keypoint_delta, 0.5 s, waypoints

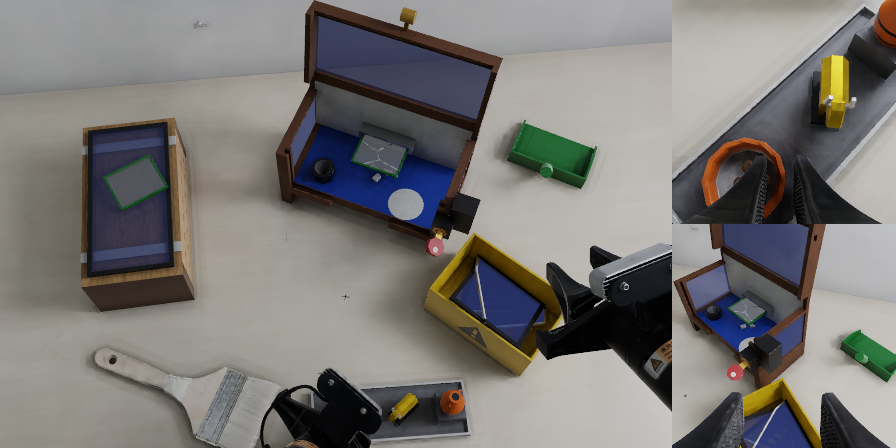R 234 676 289, -32 48 82, 93 1 36, 42. L 26 924 193, 42 76 49, 75 1 -66, 16. Camera 950, 0 89 45, 100 0 0

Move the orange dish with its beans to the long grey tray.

R500500500496500498504500502 L493471497496499505503499499
